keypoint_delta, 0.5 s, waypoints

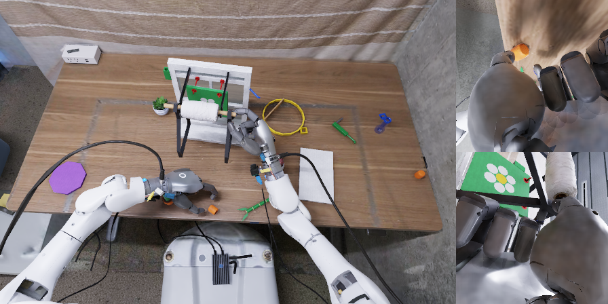R 5 671 440, -90 -41 15, -16 -2 -99, 9, tips -32 -156 228, -28 -171 228, -14 -149 135, 6 -152 126, 27 -155 120. L -72 907 272, 41 86 -29, 57 0 82, 39, tips -43 142 233, -44 189 233, -9 138 133, 10 140 129, 36 142 125. Camera 947, 0 89 45, 100 0 0

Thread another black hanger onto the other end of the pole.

R487503502499498491502498510t500500500l500500500 L500500500503500504498500496t500500500i500499500
